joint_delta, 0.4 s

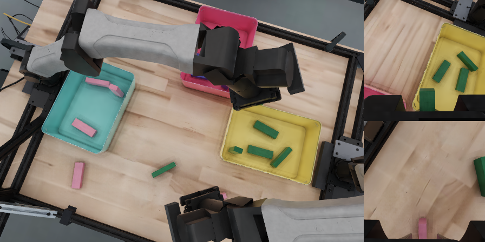R joints 30 115 84 -40 0 -3, -201 -104 49, -16 29 -94, 85 53 2, 39. L joints 7 142 145 -58 -4 -16, 73 -108 139, 15 -56 -82, -92 -39 10, 20. Camera -119 1 710, 16 5 -99, 31 -95 0

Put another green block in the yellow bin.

R500523474525491491501 L463581533595525602490
